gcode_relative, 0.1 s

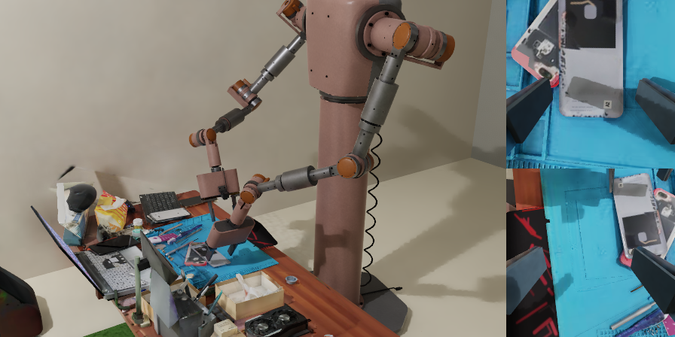R 401 -106 106, -4 42 -91, 100 10 0, 78. L 463 35 38, 19 -45 -87, -96 -26 -8, 78. Camera 941 1681 964, -32 -88 -34, -94 34 0

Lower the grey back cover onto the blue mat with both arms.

T2 G91 G1 X1.7 Y0.0 Z-2.8 A0.0 B0.0 C0.0 S78.0
